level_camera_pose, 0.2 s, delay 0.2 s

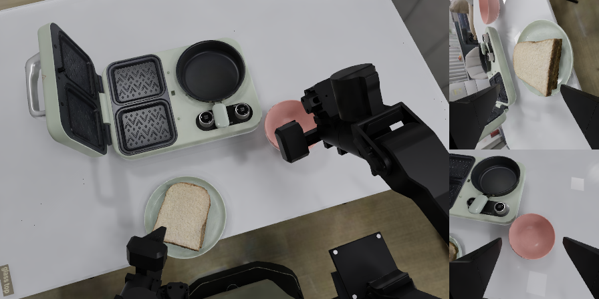R 158 590 259, -25 80 54, 90 0 43, 84. L -127 664 25, 19 61 77, -15 79 -59, 86. Camera 766, -1 95 32, 100 1 0
R539647315475580554590500543084 L468666256519561577485579441086

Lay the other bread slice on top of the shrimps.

R539647315475580554590500543086 L445660254501566576498576435086
